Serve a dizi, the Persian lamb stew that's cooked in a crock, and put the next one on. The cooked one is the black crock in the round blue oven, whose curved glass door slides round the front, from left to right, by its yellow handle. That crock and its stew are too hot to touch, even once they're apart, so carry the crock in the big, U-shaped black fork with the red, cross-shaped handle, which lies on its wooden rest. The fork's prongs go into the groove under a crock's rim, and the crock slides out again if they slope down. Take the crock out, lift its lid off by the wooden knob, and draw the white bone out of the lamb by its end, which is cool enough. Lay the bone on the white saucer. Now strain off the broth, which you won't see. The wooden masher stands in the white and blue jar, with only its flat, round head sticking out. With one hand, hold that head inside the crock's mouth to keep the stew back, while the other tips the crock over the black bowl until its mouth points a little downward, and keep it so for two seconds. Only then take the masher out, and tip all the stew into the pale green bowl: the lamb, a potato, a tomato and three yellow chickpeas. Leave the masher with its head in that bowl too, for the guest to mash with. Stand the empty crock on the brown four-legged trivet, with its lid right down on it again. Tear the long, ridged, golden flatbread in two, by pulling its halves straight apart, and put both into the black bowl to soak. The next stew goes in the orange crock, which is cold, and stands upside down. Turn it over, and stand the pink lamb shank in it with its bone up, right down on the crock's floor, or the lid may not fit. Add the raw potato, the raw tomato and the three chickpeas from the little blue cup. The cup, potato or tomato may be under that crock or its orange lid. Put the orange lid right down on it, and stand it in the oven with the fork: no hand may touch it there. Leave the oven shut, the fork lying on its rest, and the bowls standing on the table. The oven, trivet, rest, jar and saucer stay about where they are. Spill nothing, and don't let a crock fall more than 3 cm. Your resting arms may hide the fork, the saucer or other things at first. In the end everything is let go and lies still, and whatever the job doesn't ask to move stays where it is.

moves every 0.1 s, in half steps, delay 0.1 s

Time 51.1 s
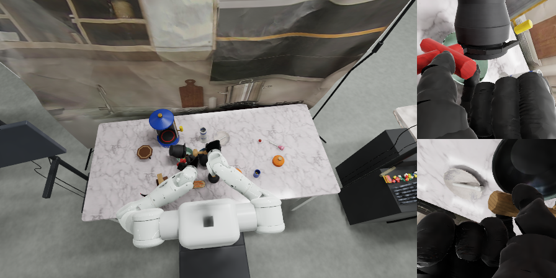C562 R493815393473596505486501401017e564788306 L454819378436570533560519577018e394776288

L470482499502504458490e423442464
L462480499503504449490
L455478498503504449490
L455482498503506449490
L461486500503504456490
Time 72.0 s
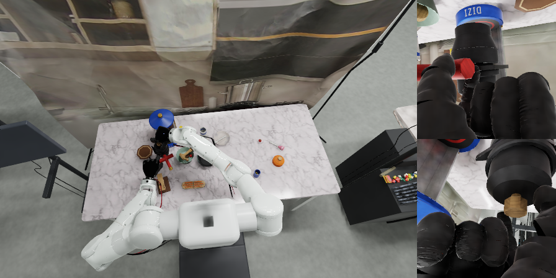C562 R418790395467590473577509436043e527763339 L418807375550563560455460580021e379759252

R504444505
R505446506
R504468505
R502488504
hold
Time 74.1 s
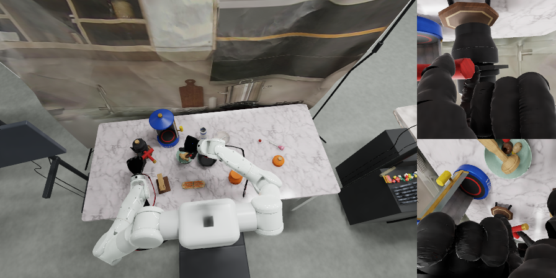C562 R467795382484598489576505435060e569775325 L386817385530562572432461562021e385769256

R583530474510500490500
R581530473508500491505
R583530474508502491500
R584532472510502490506
R583530474510502490505
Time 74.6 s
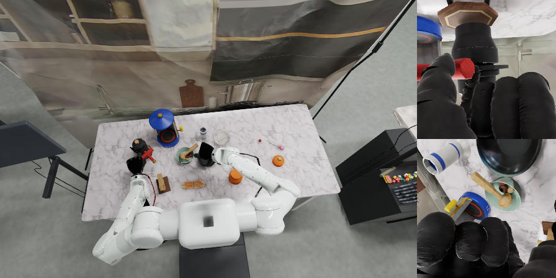C562 R486802377492600498576504435067e586773315 L386817385530562572432461562021e385769256

R583530474507502490506
R585530475507502490500
R585532475510502490506
R584532472508502488500
R585534471507500490506
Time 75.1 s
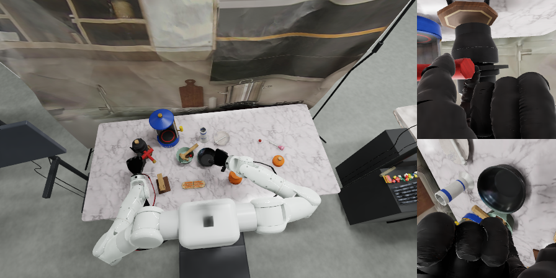C562 R511810372503600507574502433077e604760301 L386817385530562572432461562021e385769256

R583532474507500490500
R586534474508502488506
R584532472508502488500
R573530475505500489500
R562526477506500492500
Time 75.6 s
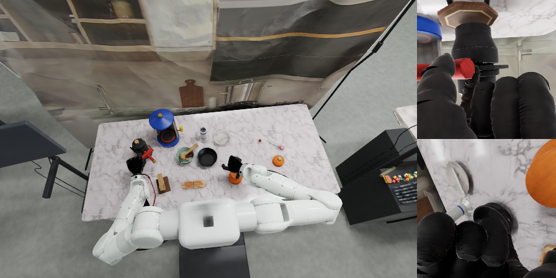C562 R532817367512598514574501432084e615743294 L386817385530562572432461562021e385769256

R533518484
R511512488
R498502496
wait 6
R501514498 L499508504499500497490
R503528499 L498516506497500493490
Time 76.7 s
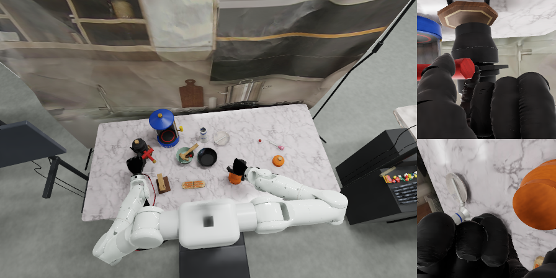C562 R536820365514598516574501433084e616738292 L386818385531562572432461562021e385769256

R506536499 L498516506
R504534501 L499516504
R503532499 L501514503498500499490
R503534499 L502512501
R503522499 L502508501
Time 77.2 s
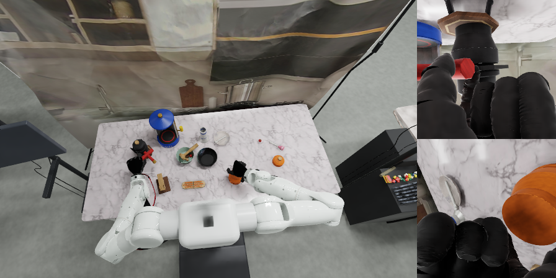C562 R536828365514598516574501433084e615743292 L385821386532562572431464562021e386770257

R503508499 L502506501
hold
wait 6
L504500501
L506500502
R496502502500500500460 L518500491
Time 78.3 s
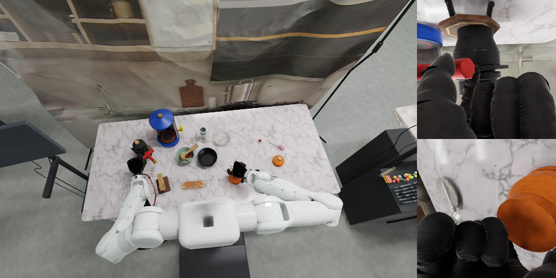C562 R537829365514598516574500432084e615744292 L386822386532562571431464563021e386771257

R492502502500500500460 L529500476
R488502504500500500460 L536502469
R488504504498500499460 L535504466
R492504502498500499460 L541502460
R497502501500500500460 L549502453
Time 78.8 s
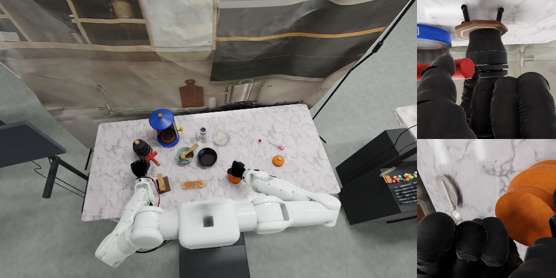C562 R534829365514598516574500433060e614747292 L393822380532562572431463562021e387770253

L551502453
L551504453
R500482500 L532504471
R500462500 L512504489
R498444503
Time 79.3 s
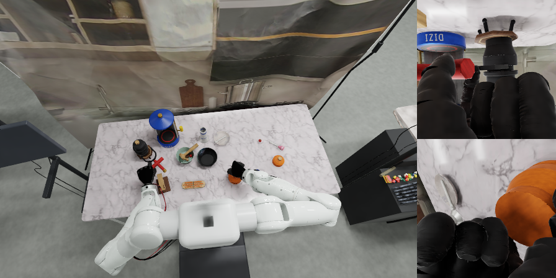C562 R534826365514598515574500432060e614745292 L403822371532562571431464563021e389769247

R498438506
R495438528488508514490
R492438550478516526490
R498434571478518529490
R498436571477518530490
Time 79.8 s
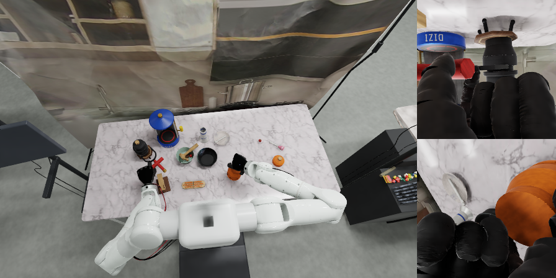C562 R533813371500600498567499426060e616740295 L403822371532562571431464563021e389769247

R499446562483516525490
R500456550488514518490
R499476526493506510490
R500488514
R499496504
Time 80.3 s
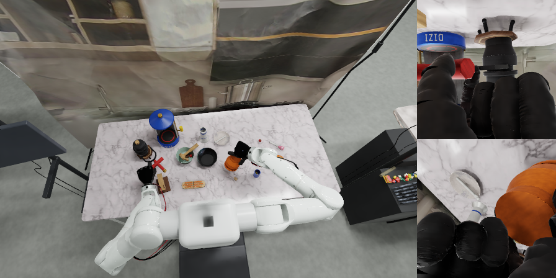C562 R533805380485598488561500421060e614743297 L403822371532562571431464563021e389769247

R498496503
R498496503
R499496502
R499496502
R499496502
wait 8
R484492502493504510490 L507478493501502498490
R467484502484506520490 L515458486
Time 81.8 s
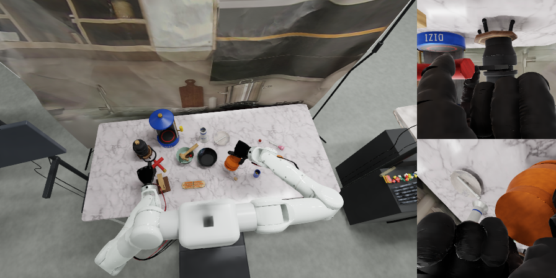C562 R531804380482597487560500420060e613745298 L403821371533562572431464563021e388767246

R447472507475510534490 L534448468505512489490
R433464510467516541490 L550450452508522481490
R422458512462518549490 L556460439512528479490
R413454514458518554490 L561468435513530477490
R423462513458520558490 L561476432511530476490
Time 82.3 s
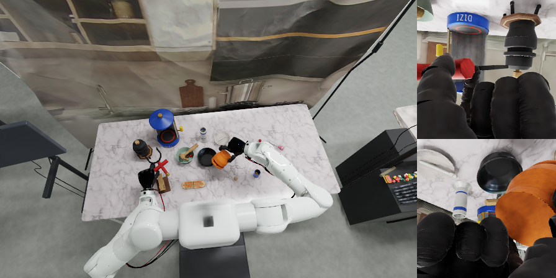C562 R512794381444574463550495414060e607756301 L415808360555548569438467572021e384757239

R432470512461520561490 L559474434512530475490
R451488508461522561490 L559474434512532475490
R461496505462522563490 L560474437511532476490
R472506503463522562490 L560476437511530476490
R476510500465522563490 L561476435512530475490
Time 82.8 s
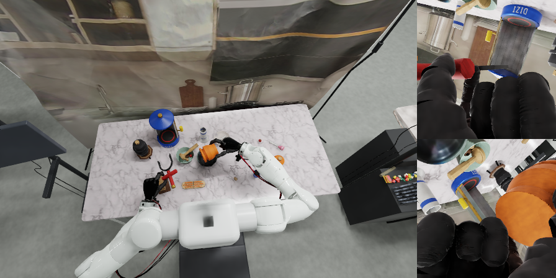C562 R499788383409516461538491408060e597770299 L431799344580524554453469583021e382750235

R478512500465522563490 L566476438510530475490
R476512500463522565490 L570474446509530477490
R478510500468520558490 L580472460510526478490
R479512498470518552490 L586470474509522480490e521534495
R484510499476514539490 L589470490505516482490
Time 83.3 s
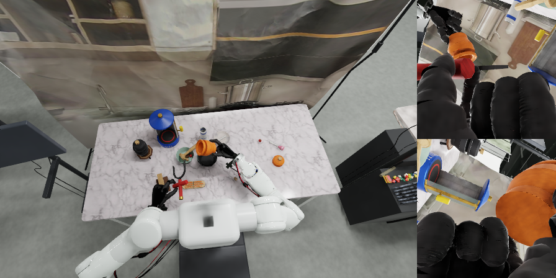C562 R493787384412456482529482406060e585782291 L450792332594503534469468589021e383752236

R485510497483510529490 L593470502501512484490
R492508497492506516490 L596468512502510487490
R496510495495502504490 L595468516502508487490
R501506498 L577470533501506488490
R501504498 L559476548501506491490
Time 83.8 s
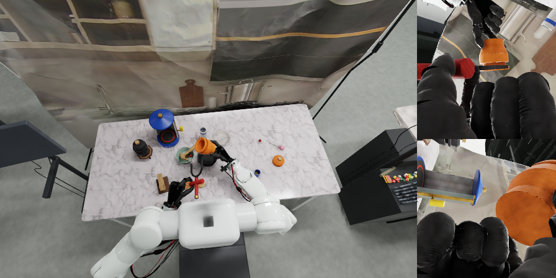C562 R491788383418444489527479406060e579786287 L472785335596492526473471592021e392764236

R501504498 L532482556
R501504498 L513490555
R501504498 L505496532
L502498511
hold
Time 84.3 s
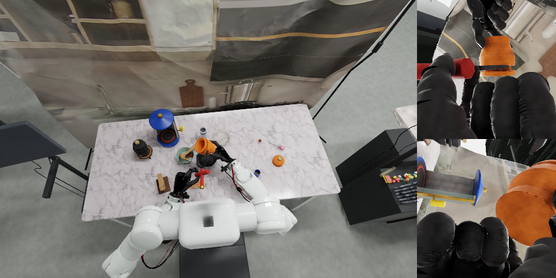C562 R491789383418444489527478406060e579786287 L476783345596490525473470592021e396772240

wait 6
L499496509499500502490
L495494518499500504490
L494490527
L495492533
L497494537
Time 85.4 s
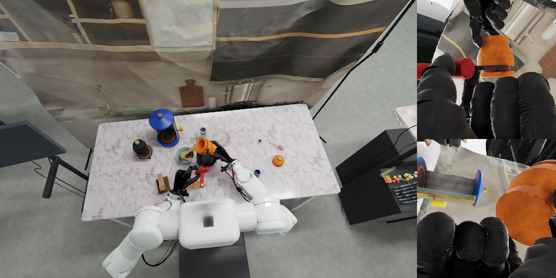C562 R491789383418444490527478406060e579786287 L476782349597492524475471592021e397774243

L496496538
L496496538
L497496539
L497494539
L497494539
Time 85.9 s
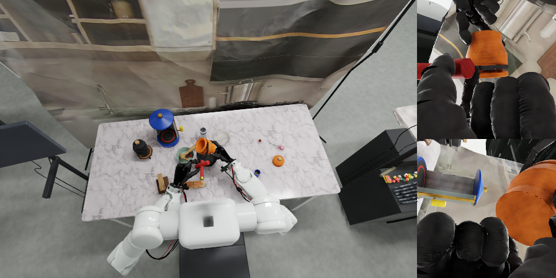C562 R491789383418444490527478406060e579786287 L476782358597492524474471592021e398778248

L497494539
L499496540
L498496525
L499498509
hold
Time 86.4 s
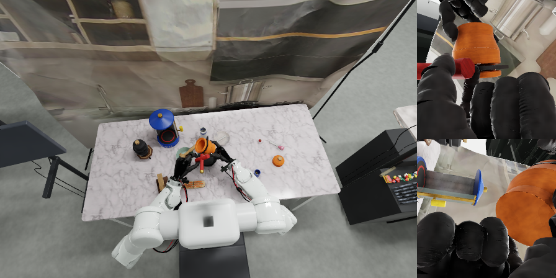C562 R491789383418444490527478406060e579786287 L476781365597492524474471592021e400781253

hold
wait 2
R499502494500500500531
R499504487500500500531
R499504487502500501524
R502502494
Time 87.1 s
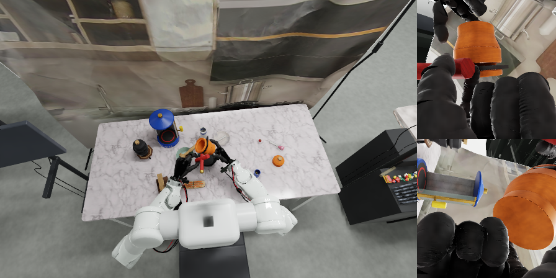C562 R491789381418444489527479406086e579786286 L476781365597492524474471592021e400781253

hold
hold
R518518502
R534534504
R561542513501504484500
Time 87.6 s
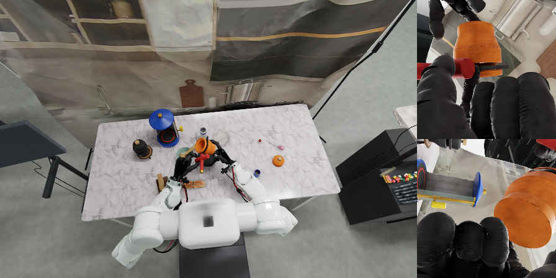C562 R494792381418444489527479406086e582784286 L476781365597492524474471592020e400781253

R583534520506506470500
R608508530513508453500
R619488535517508439500
R626466539519508436500
R619460538517508436500
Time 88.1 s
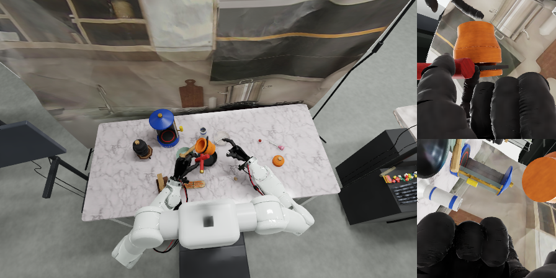C562 R520795388402486490512480403086e598771286 L476781365597492524474471592020e400781254

R617476538511506430500 L505514503503504509490
R614494541506506427500 L508528506504508519490
R602522542498508424491 L509538508503512524490
R589544543491508424491 L512540508504514527490
R579554544488508424489 L510542510505514528490
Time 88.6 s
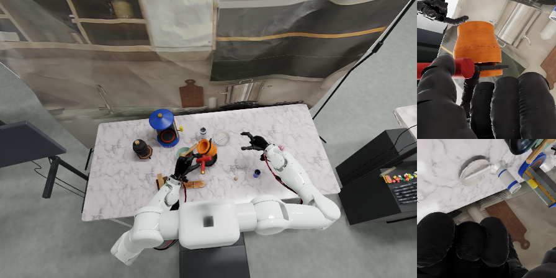C562 R548799398414551495493479403078e612752291 L478788366598507517486464592020e398781258

R577556547488510424494 L510542510505514528490
R574556548486512425490 L510544510505514528490
R571554548486512428493 L510542510505514528490
R570554550487510426490 L510542510504514527490
R569558547487510426494 L512542511505514525490
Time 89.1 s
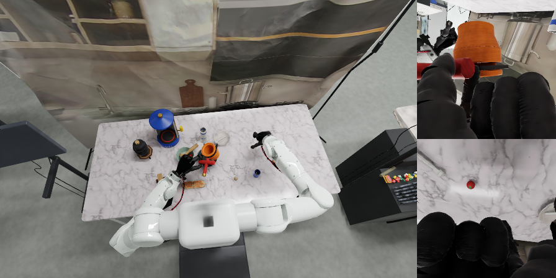C562 R570816409469595492468481407060e606754305 L481798369595531506507459591020e395780266

R567560548486510428491 L512542511506514526490
R571564546485510427494 L510542510505514528490
R564558541486510435493 L510540510504514527490
R557552534488510443495 L510540510504514527490
R545538526490508457500 L510538510505512525490
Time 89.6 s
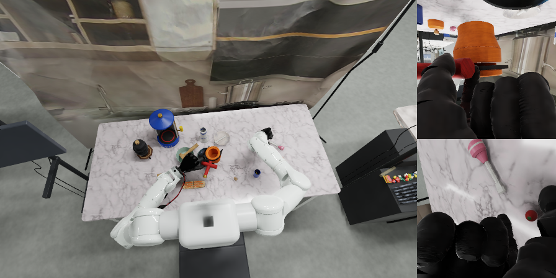C562 R587831419528594480453496412045e591762323 L484809371585553497529459587020e395780274

R535528519493506468500 L510534510504512522490
R524512511497504483500 L507520504502506511490
R508504503499502494500 L502506504
R502496504
R499496504
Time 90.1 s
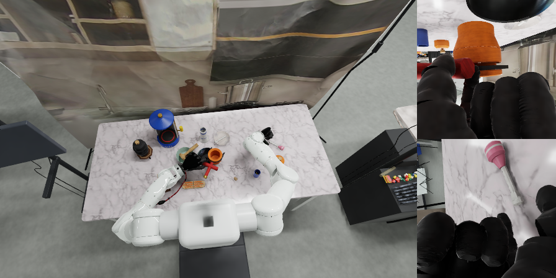C562 R592835421541588476450500413045e581764330 L485813372579561494537461584020e395780278

R501496503
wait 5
R514510512502506501493
R528524524502512504493
R530534523504512505495
R529534517502510504500
R522536507501508503500
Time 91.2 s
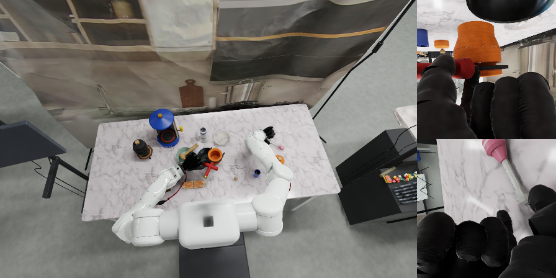C562 R597841426537590476445500417036e576765333 L485814372579561494537461584020e395780278

R512534503
R507522500
R503506499
hold
hold
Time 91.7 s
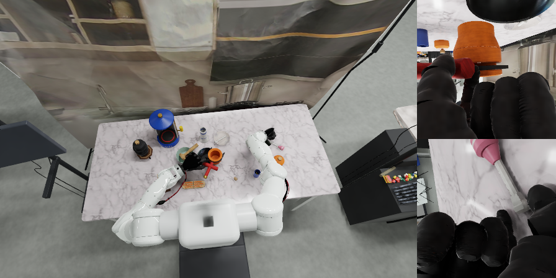C562 R598845426536590475443500418036e570765336 L485814372579561494537461584020e395780278

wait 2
R498506499500500500493
R498510499500500500493
R498512499500500500492
R500510500500500500495
R500506500500500500477
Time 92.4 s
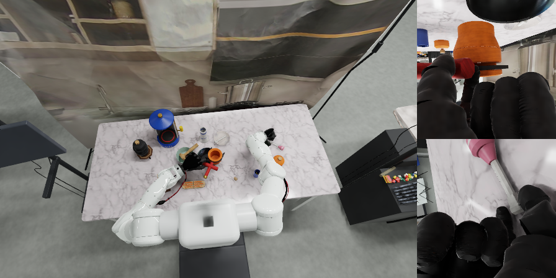C562 R598847426536590475443500418024e569766336 L485814372579561494537461584020e395780278

R497504501500500500479
R496504502500500500490
R495502504500500500490
R497502501500500500490
hold
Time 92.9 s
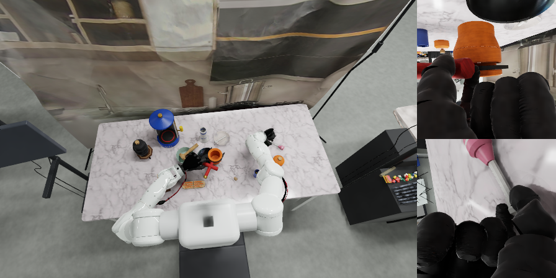C562 R598847426536590475443500418013e569765336 L485814372579561494537461584020e395780278

R498484499
R498464499
R495444494507494512490
R486436488513490521490
R483428479517486531490
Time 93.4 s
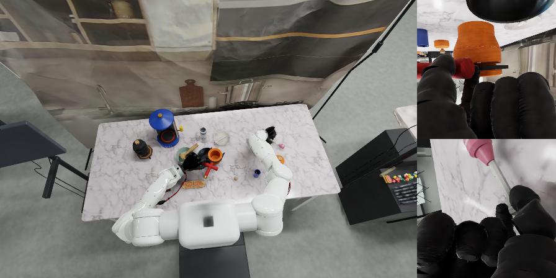C562 R598837425530593479444500417013e581763329 L485814372579561494537461584020e395780278

R470424477524482540490
R475420476525482541490
R475422473525484541490
R480438477521486533490
R487452479515490525491
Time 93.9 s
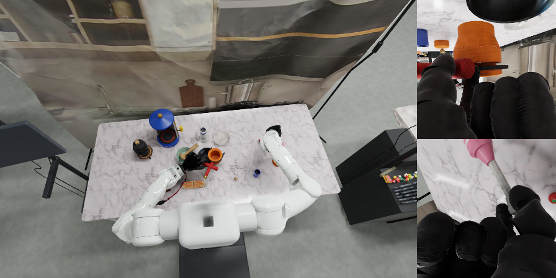C562 R592818420496600502456500410013e603756312 L485814372579561494537461584020e395780278

R492478487507494512491
R499494497
R497504498
hold
hold
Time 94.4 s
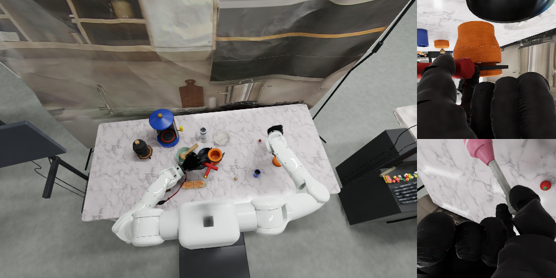C562 R591815418491599504458500409013e607753307 L485814372579561494537461584020e395780278

hold
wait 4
R478490493500494507491
R455480484501488513491
R429464473502480518491
R410458465500476524491
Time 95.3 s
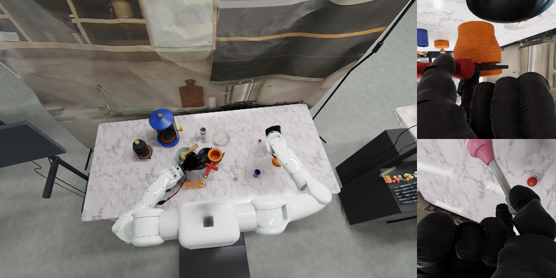C562 R582811415482598503466497406013e609751305 L485814372579561494537461584020e395780278

R399452460501472527491
R397450459501472527491
R396450458501472527491
R394450460503470528491
R394450460503470528491
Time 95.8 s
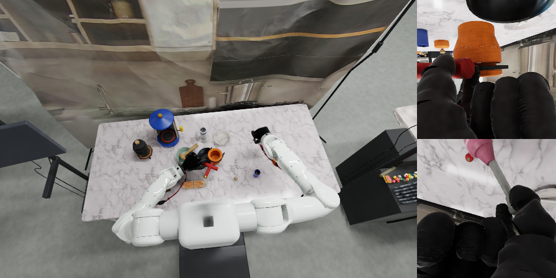C562 R555799405457590496492492401013e613746300 L485814372579561494537461584020e395780278

R396450458501472527491
R394450460501472527491
R394450460501472527491
R393450459501470530491
R393446461501470530491
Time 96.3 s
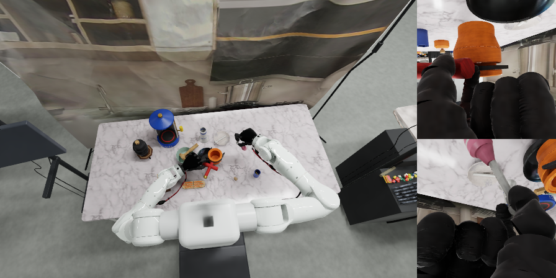C562 R528787394438577483520494402012e611748301 L485814372579561494537461584020e395780278

R394448464501472530492
R393450461503472528492
R399470463500476524492
R407488466499478523493
R426508474498484518493
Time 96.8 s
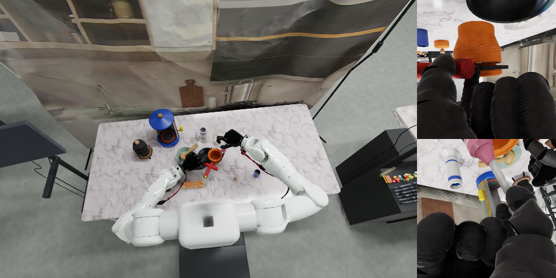C562 R502778384427561467543502410010e605758305 L485814372579561494537461584020e395780278

R445520482497490512494
R471514490498494506494
R491506496
hold
hold
